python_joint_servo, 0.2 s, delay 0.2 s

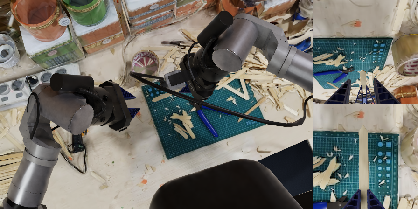R joints -51 -49 49 -90 -81 70 -144, 377 -110 76, -4 46 -89, 100 8 0, 10. L joints -37 30 -25 -100 61 85 -48, 367 23 114, 4 -48 -88, 100 7 1, 31. Camera 152 31 1119, 19 -6 -98, -30 -95 0
right.servo_j([-0.885, -0.859, 0.851, -1.575, -1.412, 1.218, -2.512])
right.gripper.move(0.010)
left.servo_j([-0.649, 0.520, -0.440, -1.747, 1.064, 1.488, -0.835])
left.gripper.move(0.031)

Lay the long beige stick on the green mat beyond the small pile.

right.servo_j([-0.885, -0.859, 0.851, -1.577, -1.411, 1.218, -2.512])
right.gripper.move(0.000)
left.servo_j([-0.677, 0.446, -0.487, -1.693, 1.008, 1.456, -0.873])
left.gripper.move(0.030)
